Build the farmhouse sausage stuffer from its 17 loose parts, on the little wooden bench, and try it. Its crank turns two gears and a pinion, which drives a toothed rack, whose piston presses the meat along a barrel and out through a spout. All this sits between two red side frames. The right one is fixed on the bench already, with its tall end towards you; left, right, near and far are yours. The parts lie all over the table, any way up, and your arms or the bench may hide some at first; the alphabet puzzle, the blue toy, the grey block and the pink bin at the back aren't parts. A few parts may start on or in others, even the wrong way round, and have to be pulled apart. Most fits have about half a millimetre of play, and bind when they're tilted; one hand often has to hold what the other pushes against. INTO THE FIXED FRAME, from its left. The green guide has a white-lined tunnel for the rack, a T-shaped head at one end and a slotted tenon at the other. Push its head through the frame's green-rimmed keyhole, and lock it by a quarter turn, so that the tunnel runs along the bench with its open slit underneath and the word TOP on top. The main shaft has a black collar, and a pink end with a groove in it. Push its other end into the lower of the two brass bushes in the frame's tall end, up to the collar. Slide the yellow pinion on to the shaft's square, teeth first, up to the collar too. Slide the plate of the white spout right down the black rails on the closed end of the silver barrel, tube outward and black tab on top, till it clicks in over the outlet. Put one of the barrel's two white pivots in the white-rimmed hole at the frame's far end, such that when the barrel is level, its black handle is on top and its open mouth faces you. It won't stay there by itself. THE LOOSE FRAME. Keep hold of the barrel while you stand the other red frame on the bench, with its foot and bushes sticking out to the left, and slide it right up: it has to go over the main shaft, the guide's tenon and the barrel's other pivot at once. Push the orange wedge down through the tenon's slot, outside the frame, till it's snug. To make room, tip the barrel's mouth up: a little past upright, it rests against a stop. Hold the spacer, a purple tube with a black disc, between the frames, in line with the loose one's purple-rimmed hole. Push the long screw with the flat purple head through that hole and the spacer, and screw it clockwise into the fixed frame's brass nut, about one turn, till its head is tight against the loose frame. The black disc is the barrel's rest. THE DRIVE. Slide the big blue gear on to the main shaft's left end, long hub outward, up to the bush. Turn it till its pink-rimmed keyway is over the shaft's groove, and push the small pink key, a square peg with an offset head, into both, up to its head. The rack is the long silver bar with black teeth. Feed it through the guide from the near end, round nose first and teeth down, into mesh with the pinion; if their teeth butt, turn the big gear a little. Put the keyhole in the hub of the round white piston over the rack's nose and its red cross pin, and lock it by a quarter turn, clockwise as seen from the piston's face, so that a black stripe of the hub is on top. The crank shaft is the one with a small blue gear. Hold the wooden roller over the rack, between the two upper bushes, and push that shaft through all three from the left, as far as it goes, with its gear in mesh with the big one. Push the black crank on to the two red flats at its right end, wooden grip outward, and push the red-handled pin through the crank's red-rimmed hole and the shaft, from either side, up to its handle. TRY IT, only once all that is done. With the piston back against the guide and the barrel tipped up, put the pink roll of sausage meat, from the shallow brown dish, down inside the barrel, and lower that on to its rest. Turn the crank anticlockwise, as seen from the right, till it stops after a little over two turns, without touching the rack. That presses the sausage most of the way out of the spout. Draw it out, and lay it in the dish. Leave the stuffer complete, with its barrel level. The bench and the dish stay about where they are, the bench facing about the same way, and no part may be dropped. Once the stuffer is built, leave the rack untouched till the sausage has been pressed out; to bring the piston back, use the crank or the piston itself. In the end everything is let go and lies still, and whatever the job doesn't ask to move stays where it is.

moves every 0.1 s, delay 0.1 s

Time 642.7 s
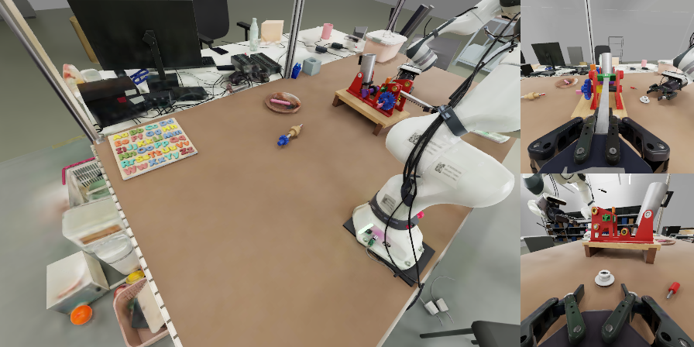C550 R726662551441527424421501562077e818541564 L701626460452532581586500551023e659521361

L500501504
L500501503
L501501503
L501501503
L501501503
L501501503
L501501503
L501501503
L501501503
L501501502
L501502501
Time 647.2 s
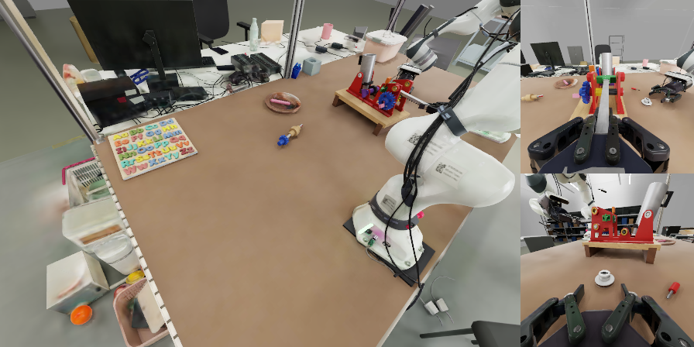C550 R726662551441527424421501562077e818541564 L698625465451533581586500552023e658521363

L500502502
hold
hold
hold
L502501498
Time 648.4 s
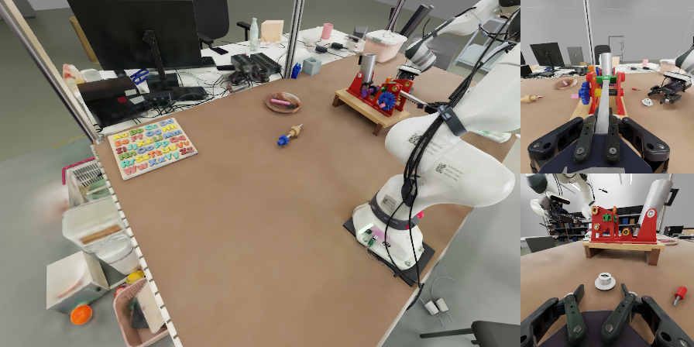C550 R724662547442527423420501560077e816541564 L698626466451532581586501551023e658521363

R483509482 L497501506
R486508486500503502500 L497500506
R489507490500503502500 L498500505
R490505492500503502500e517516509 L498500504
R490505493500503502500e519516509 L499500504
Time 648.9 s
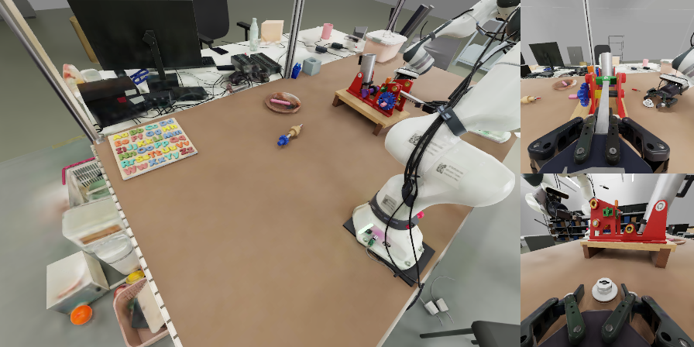C550 R719664541443528423420501560077e815543565 L696626468451532581586501551023e657521364

R493503495500503502500 L498500505
R495503497 L497500506
R496503498 L497500507
R497502499e519514507 L496500508
R497502498e520514507 L496500508501499500490
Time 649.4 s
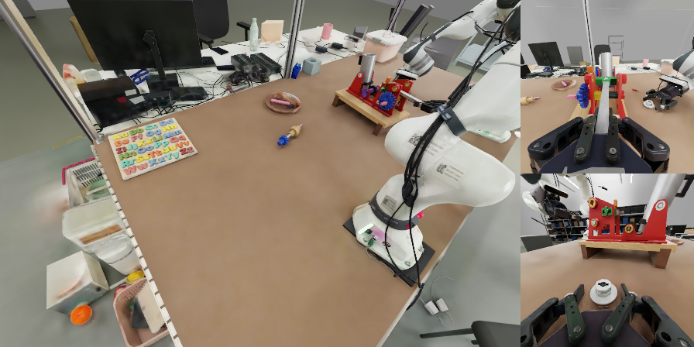C550 R718665540442528424421501561077e818545566 L695626470451533581586501551023e657521365

R496501499 L496500508
R496501499 L497500506
R496501499 L499499503
R496501499
R496501499
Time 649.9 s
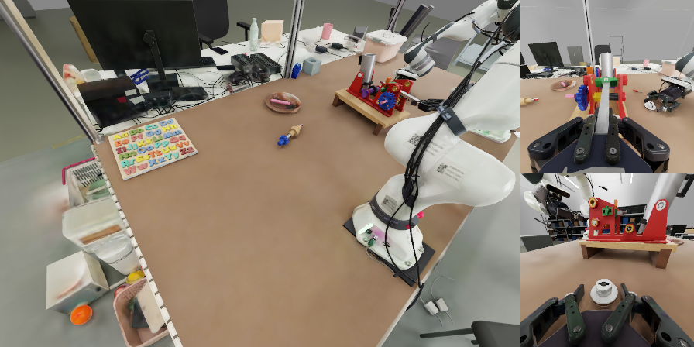C550 R718665540441528424421501561077e821547567 L694626472451532581586501552023e657521365

R496501499
R497501499
R498501499
hold
hold
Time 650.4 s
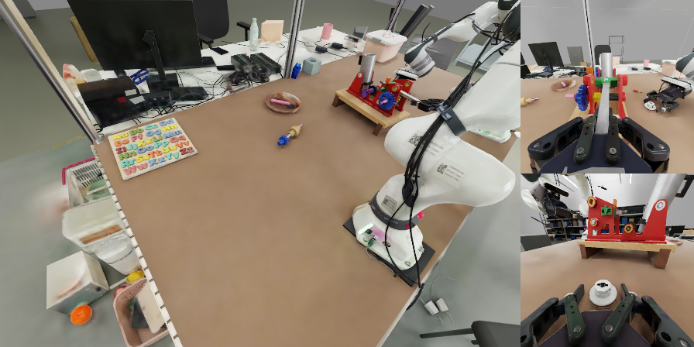C550 R717665539440527425422500562077e823548568 L693626472451532581586501552023e657521366

hold
hold
hold
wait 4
R501500501500500499460
R501500501500500499460
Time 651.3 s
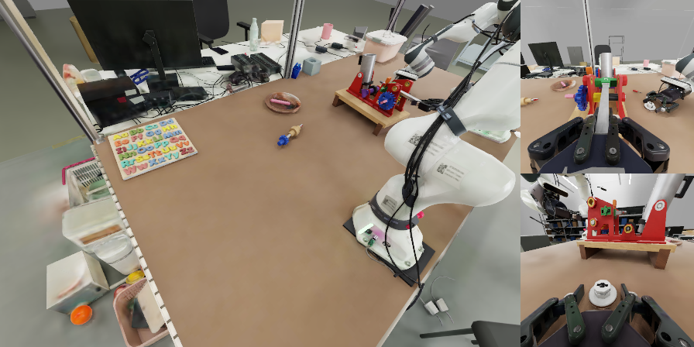C550 R716665539440527425422500562075e823549568 L694626473451532581586501552023e657522366

R501500501500499499460
R501500501500499499460
R500500501500499500460
R500500501500500500460
R500500501500500500460
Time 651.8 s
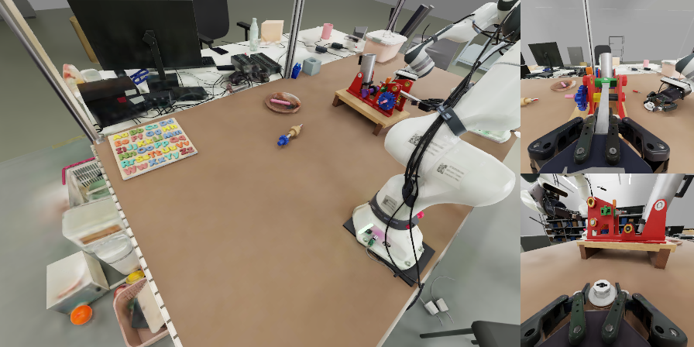C550 R717665539440527425422500562055e823549568 L694626473451532581586501552023e657522366

hold
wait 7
R500491501
R500481501
R500460500
R501440499
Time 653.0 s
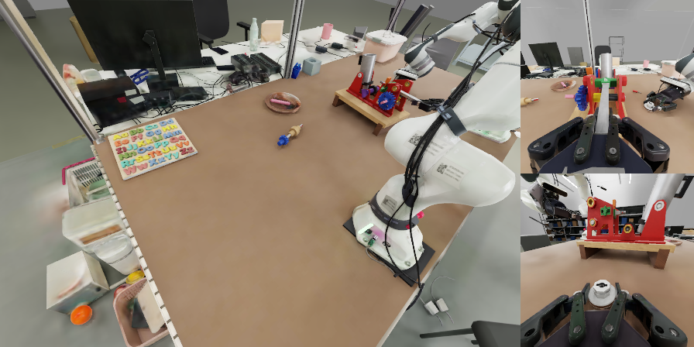C550 R716664540440527425422500562055e824547567 L694626472451532581586500552023e657522365

R504424497
R508418495e516435455
R511417493e513432447
R512419492501499497490
R513422492501499497490
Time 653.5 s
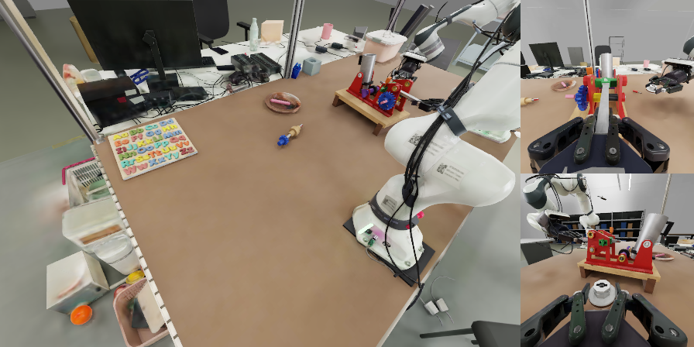C550 R714637541439525425422498562055e828531556 L694626472451532581585500552023e657522365

R512424493501499496490
R511425494501500496490
R510427495501500496490
R509453495502501496490
R508479496502501495490
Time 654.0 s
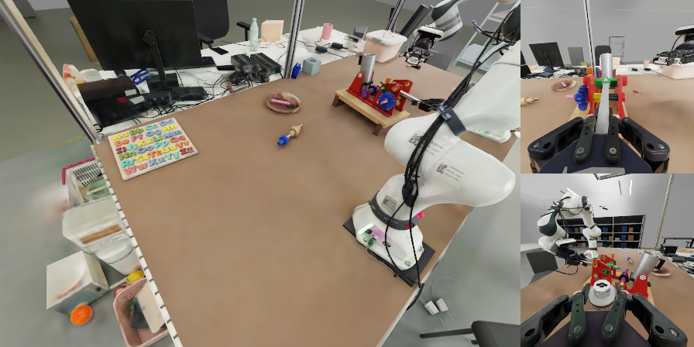C550 R715605540440524424421498561055e829513536 L694626472451532581585500552023e657522365

R506497497501501496490
R504499498
R502496500
R501493502
R501492502498501502490
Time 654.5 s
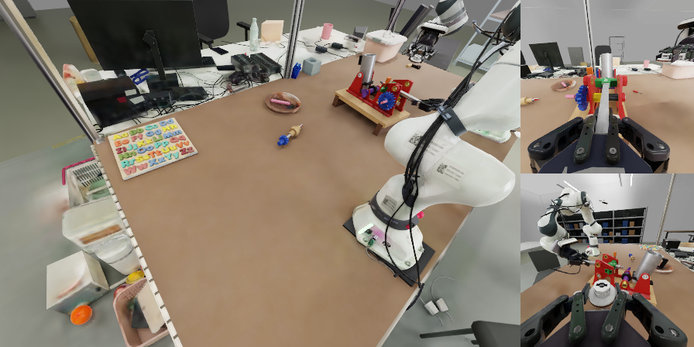C550 R716605539442530424421501561055e824508527 L694626472451532581585500552023e657522365

R500491502498501502490
R500491502498501502490
R500491502498501502490
R500491502499501502490
R500492502499501502490
R500493503
R500494502
R499495501
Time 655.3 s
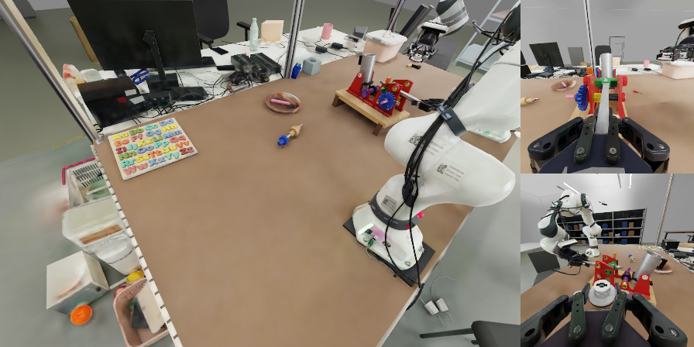C550 R717604539441529424421501562055e824508527 L694626472451532581585500552023e657522365

R499495501
R499495501e498499498
R498496499501499501490e496499498
R497498498502497501490e494499499
R497500495503494499490e490500500
R496503493505490498490e486500501
R495506493508487497490e481500502
R495508493510485496490e478500501
R494508493512483495490e476500500
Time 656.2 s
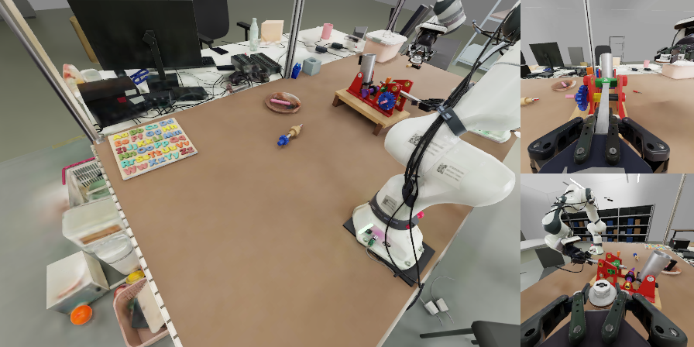C550 R715606536448533421416500555055e821508528 L694626472451532581585500552023e657522365

R494509494513482494490e473500498
R494509495514480493490e471500497
R493509496516479493490e469500495
R492508497518478493490e469500492
R490506498520478493490e469500489
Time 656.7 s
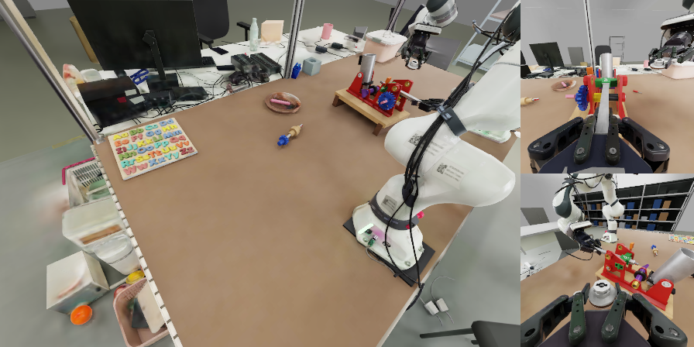C550 R712611532470549418406500534055e812509528 L694626472451532581585500552023e657522365

R489504500521477493490e469500486
R487501502522477494490e469499484
R484497504524477495490e470499482
R481493505525477495490e473499480
R479488506526478496490e475499478
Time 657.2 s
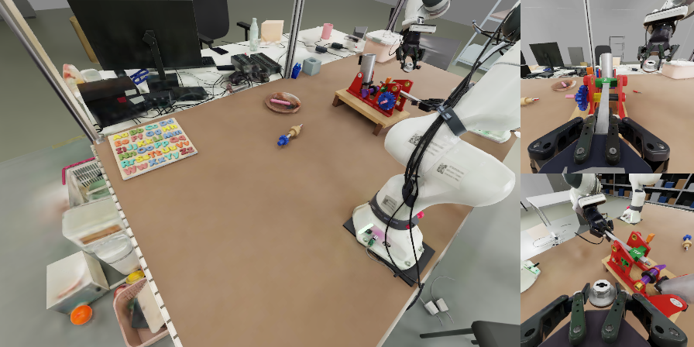C550 R706613530498571430400502505055e800509524 L694626472451532581585500552023e657522365

R475483507526479498490e477499477
R473478507526479499490e479499476
R470473506526480500490e482499476
R468469504526481501490e484500477
R466464502526483502490e487500478
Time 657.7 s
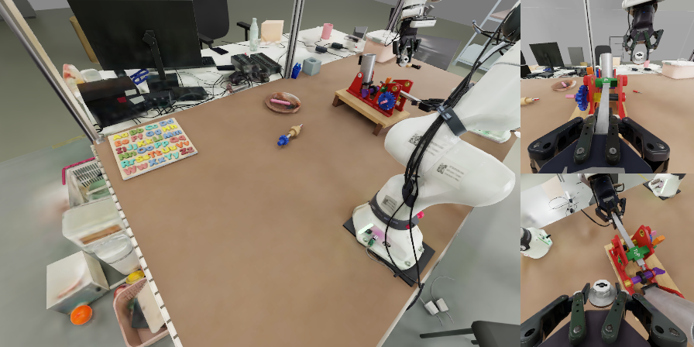C550 R697606530514589457402506480055e792508516 L694626472451532581585500552023e657522365

R465461500525484504490e489500479
R464458498524485505490e491500480
R465456496523486505490e492500481
R466455494522488506490e493500482
R468455493520489506490e494501484
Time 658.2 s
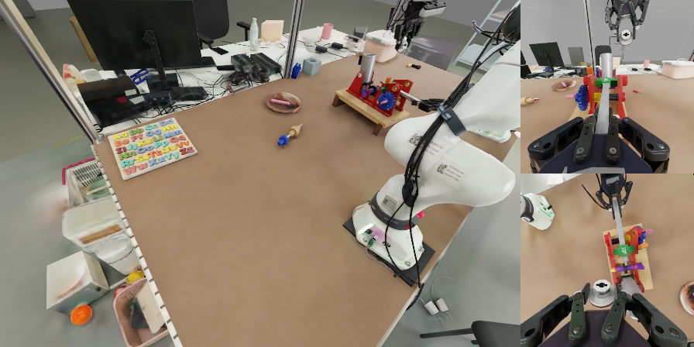C550 R681587527512599495409509460055e790507505 L694626472451532581585500552023e657522365

R470456491518490507490e495501486
R473458491517492507490e495501488
R476462491515493506490e495501489
R480466492513495505490e495502491
R482472493511496504490e494502492
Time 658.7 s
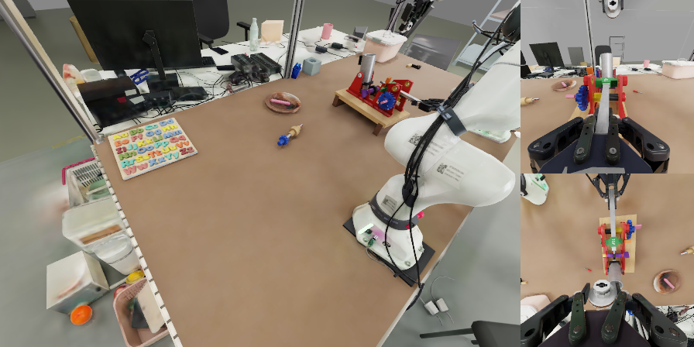C550 R670566521499598519413509451055e790506499 L694626472450532581585500552023e657522365

R485479495509497504490e494502494
R488487497507498502490e494502496
R491496499506499501490e494502498
R494504502504499499490e493503499
R495509503503500499490
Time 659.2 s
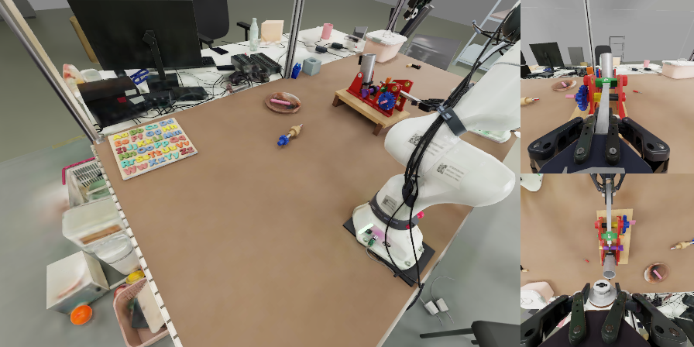C550 R666555518492596527415508448055e791506496 L694626472450532581585500552023e657522365

R496511504
R496511504
R496511503
R496511503
R496511503
R496511503
R496512502
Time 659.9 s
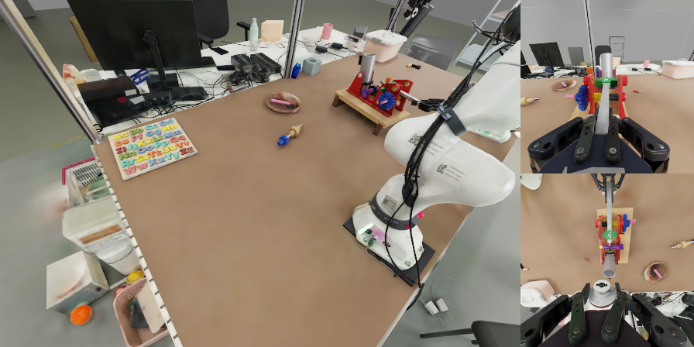C550 R666555518492596528415508448055e791506496 L694626472450532581585500552023e657522365

R497511501
R497508501
R498504501
R498503501
R498502500
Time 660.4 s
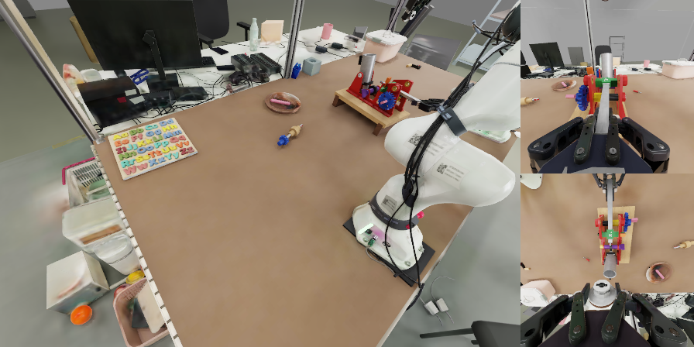C550 R666557518493595529415510448055e789506496 L694626472451532581585500552023e657522365

R498502500
R498502500
R498502500
R498502500
R498502500
R498502500
R498502500
R498501500
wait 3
R499515500
R499530500
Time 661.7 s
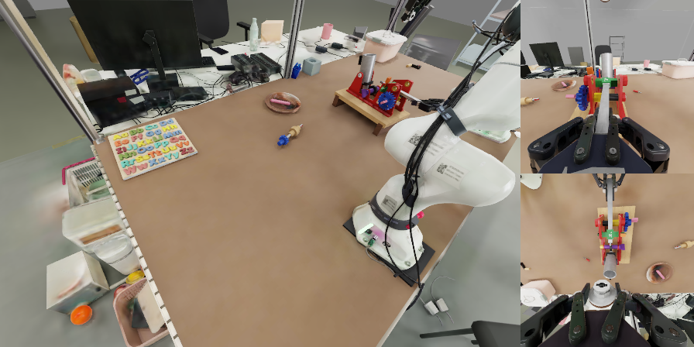C550 R666558518494595529415510448055e789506496 L694626472451532581585500552023e657522365

R500538501
R501544501
R502546501
R503542501
R504543501
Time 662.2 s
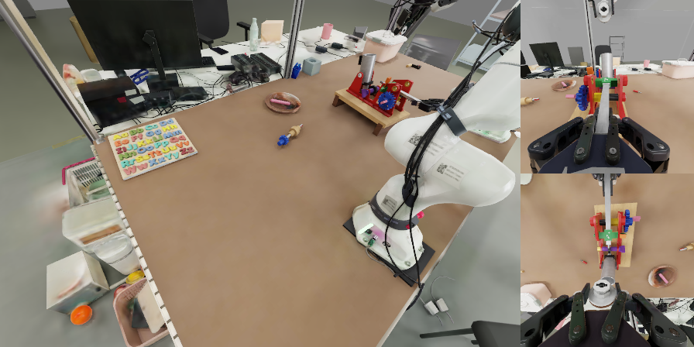C550 R664573518494595529415511448055e789506496 L694626472451532581585500552023e657521365

R504544502
R503541502
R503543502
R503542502
R502539502
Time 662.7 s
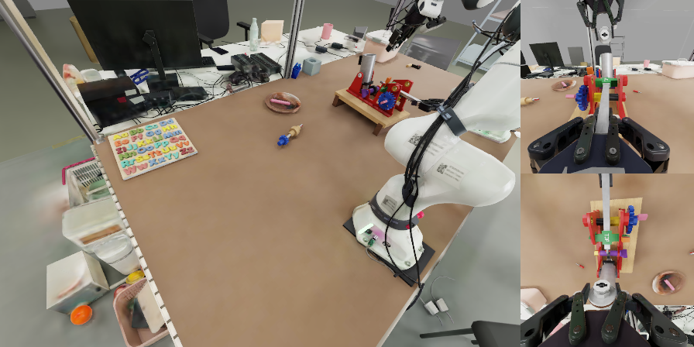C550 R665589518494595529415511448055e788507497 L694626472451532581585500552023e657521365

R502528502
R502523503
R501519503
R501517503
R501516503
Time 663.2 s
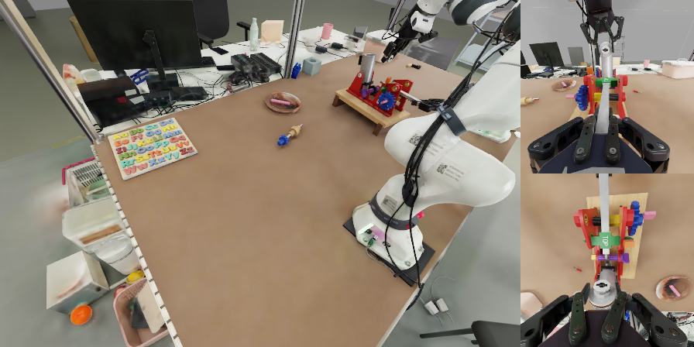C550 R665600518494595530415511448055e787508497 L694626472451532581585500552023e657521365

R500514503
R500512503
R500511503
R500510503
R500510503
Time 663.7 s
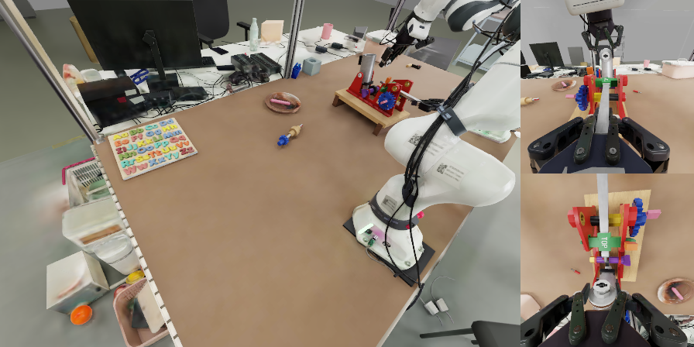C550 R665605518494595530415511448055e785508497 L694626472451532581585500552023e657521365

R500508503
R500505503
R500502503
R500500503
R500500503
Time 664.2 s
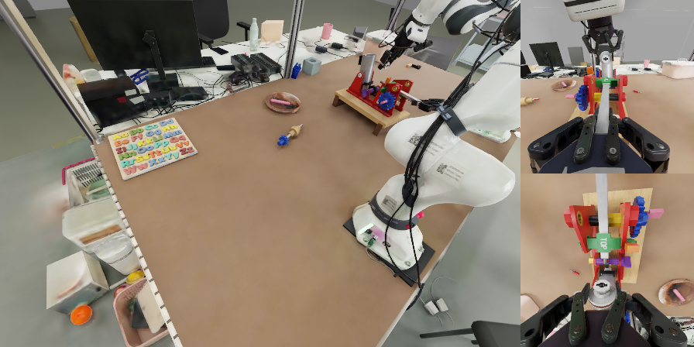C550 R665608518494595530415511448055e785508498 L694626472451532581585500552023e657521365

R501500503
hold
hold
R501499499
R501499498
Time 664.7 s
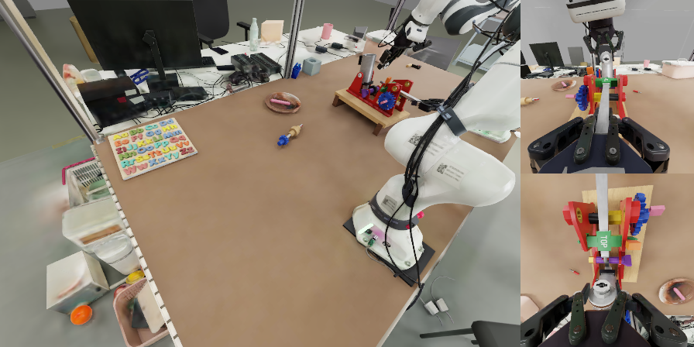C550 R665608519493595529415510448055e785508498 L694626472451532581585500552023e657521365

R501499498
R501499498
R501499499
R502499499
R502505499
R502511499
R502515499
R501516500
R500514500
R499510500
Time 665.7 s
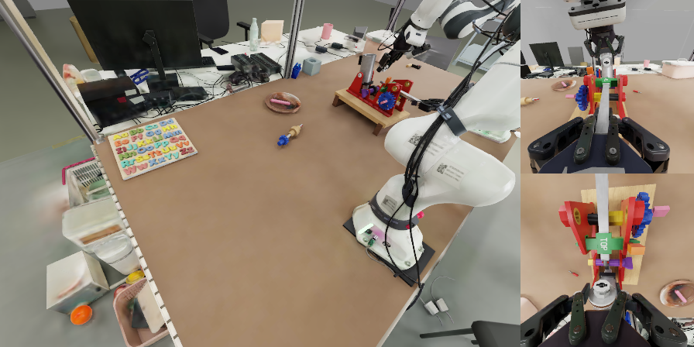C550 R666612518493595530415510448055e784509498 L694626472451532581585500552023e657521365

R498509500
R498509500
R498510500
R498511500
R498509500
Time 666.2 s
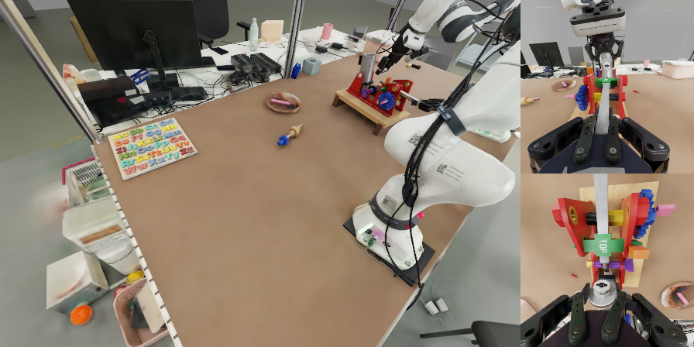C550 R666615518493595530415510448055e783509498 L694626472451532581585500552023e657521365

R498506500
R498503500
R498501501
hold
hold
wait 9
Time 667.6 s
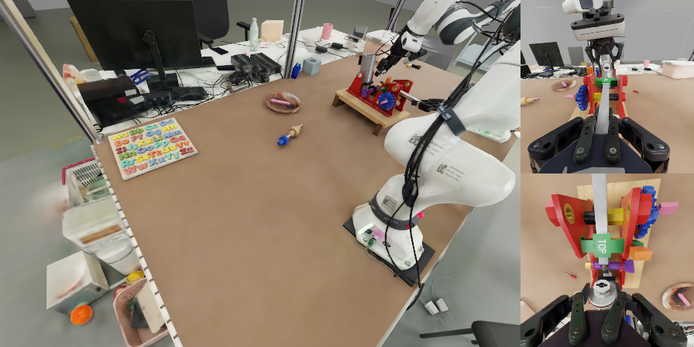C550 R666617519493595529415510448055e782510498 L694626472451532581585500552023e657521365

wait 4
R501507500
R501514500499500499490
R501513500
R500515500
R500515500
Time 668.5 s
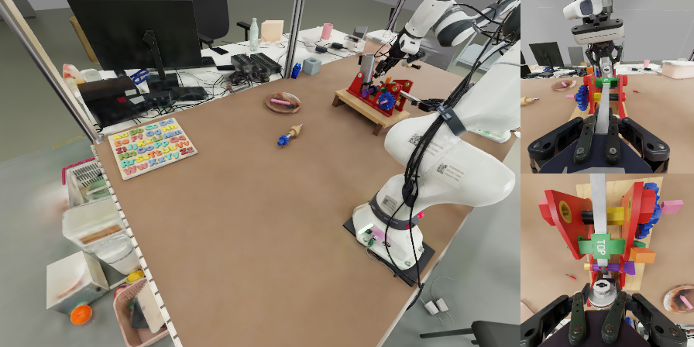C550 R665620519494596529415511448055e781510499 L694626472451532581585500552023e657521365

R500514500
R501510500
R502509500
R502509500
R503509500
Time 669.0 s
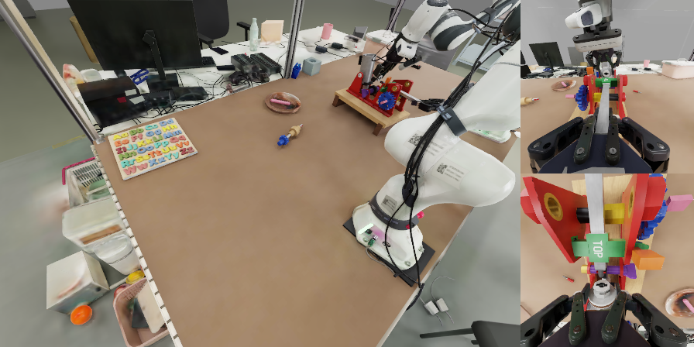C550 R665624519494596529415511448055e779512499 L694626472451532581585500552023e657521365

R503510500
R503510500
R504507501
R504505501
R504502501
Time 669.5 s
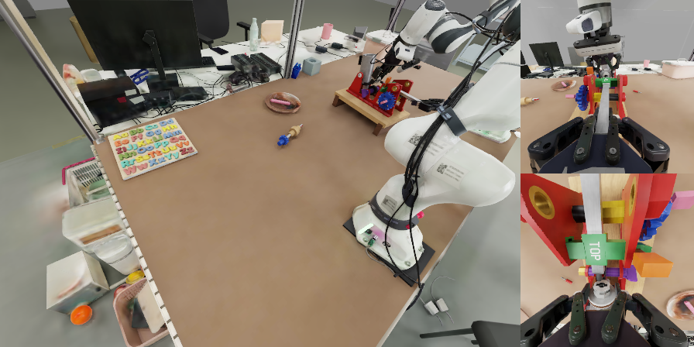C550 R665627519494596529415511448055e778512500 L694626472451532581585500552023e657521365

R504501500
R504501500
R504501500
R504501500
R504501500
R504501500
R504500501
R503498501
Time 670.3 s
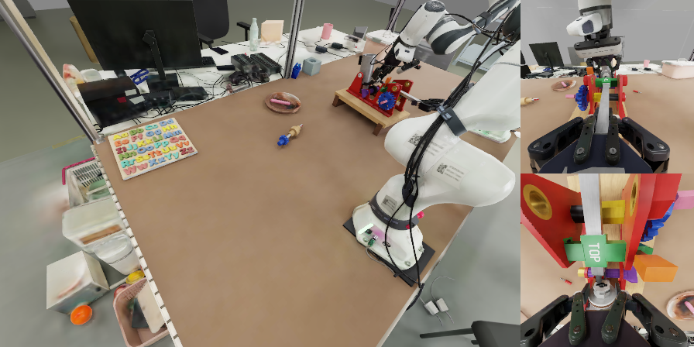C550 R665628519494596528415510448055e777512500 L694626472451532581585500552023e657521365

R503497501
R502496501
R502496500
R502496500
R502497500
R502497500
R502497500
R502498499
R501498499
R501498499
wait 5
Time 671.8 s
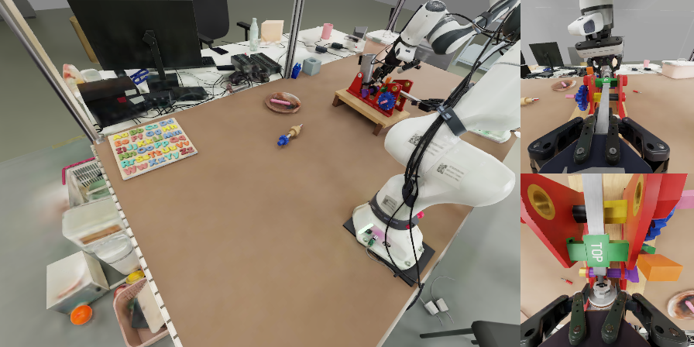C550 R665627519494596528415510448055e778512500 L694626472451532581585500552023e657521365

hold
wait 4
R501500500 L499501502
R502501499 L498501504501499499490
R502501499 L497501506
L496501507
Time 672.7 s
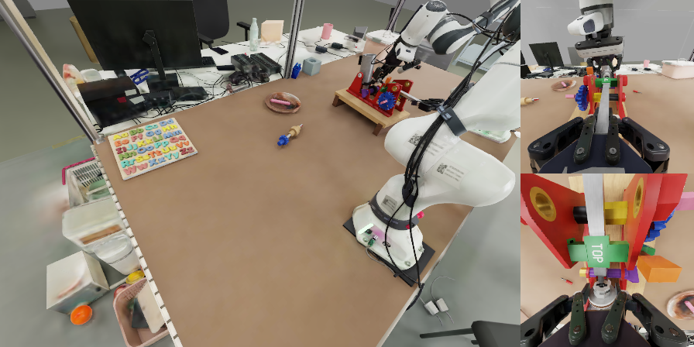C550 R666627519494596529415510448055e778512499 L694626472451532581585500552023e657521365

L496501507
L496501506
L497501506
L497501506
L497501506
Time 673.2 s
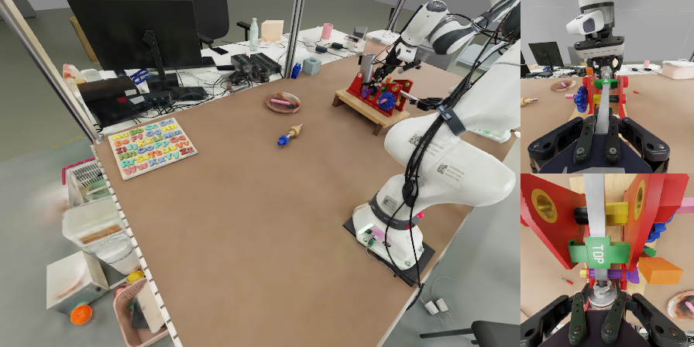C550 R666627519494596529415510448055e779512499 L693626474451532581585500552023e657521366

L496501506
L496502507
L496502507
L496502507
L496502507
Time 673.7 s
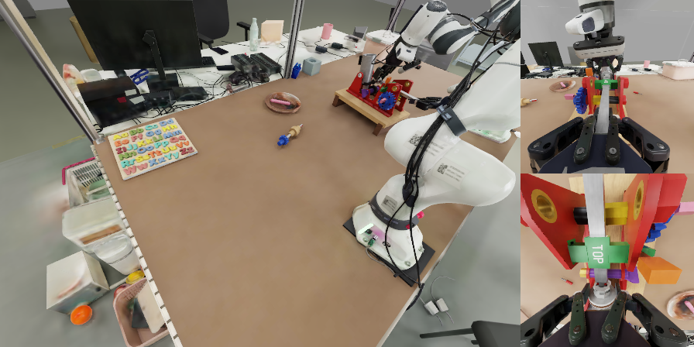C550 R666627518494596529415510448055e779512499 L692626475451532581585500552023e656521366

L496502508
L495502508
L495502509
L495502509
L495502508
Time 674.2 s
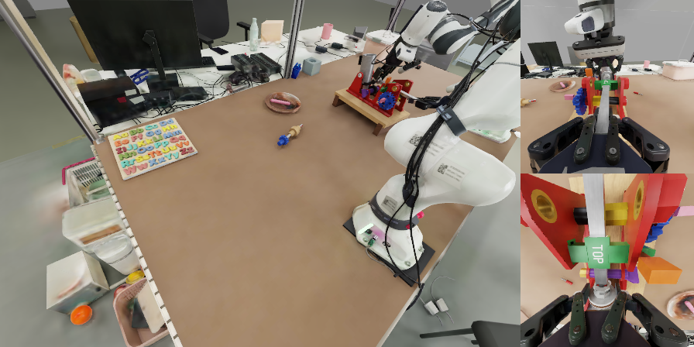C550 R666627518494596529415510448055e779512499 L691625476451532581585500552023e656521367

L496502508
L496502507
L496502507
L496502506
L497502506
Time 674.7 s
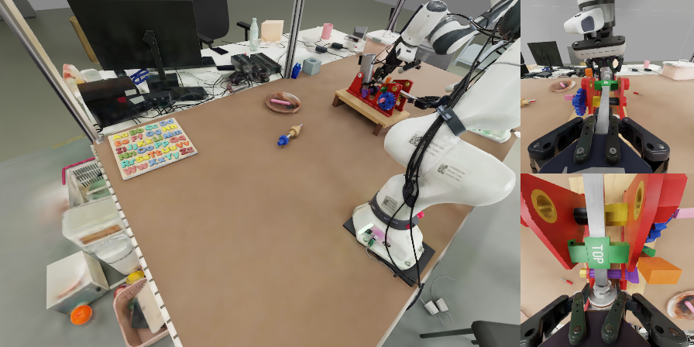C550 R666627518494596529415510448055e779512499 L691625477451532581585499552023e656522367

L497502506
L497502506
L497502506
L497502505
L497502505
L497502505
L498502504
L498502503
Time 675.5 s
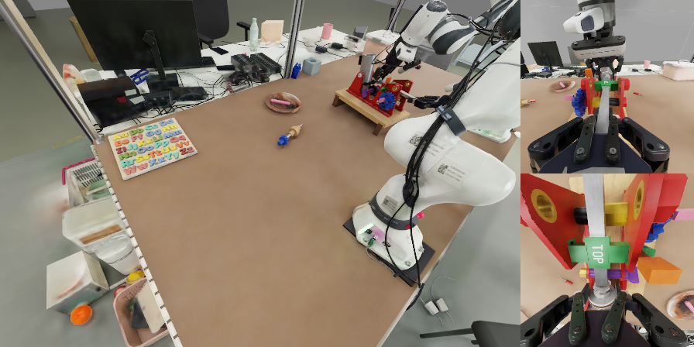C550 R666627519494596529415510448055e779512499 L691625477451532581585499552023e656522367

L498502503
L498502503
L498502503
L498502503
L498502502
L498502502
L498501502
L498501502
L498501502
L498501502
L498501502
R501500499502500496490 L498501502
R502500500504500493490 L498501502
R502500500507500488490 L498501502
R503500500509500484490 L498501502
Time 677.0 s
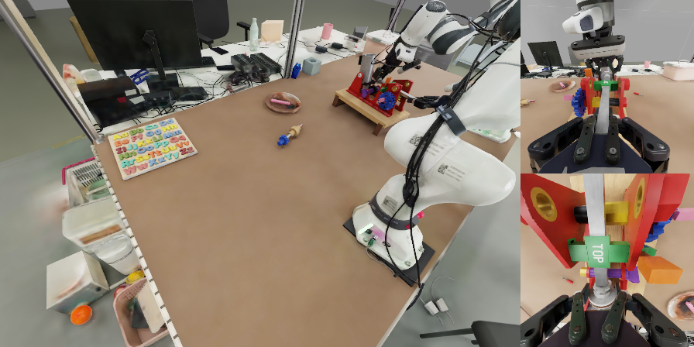C550 R666627519495595530416513448055e777513499 L691626477451532581585499552023e656522367

R503500500511501481490 L498501502
R503500500512501479490 L498501502
R503500500513501478490 L498501502
R503500500513501477490 L498501502
R503500500513501477490 L498500502
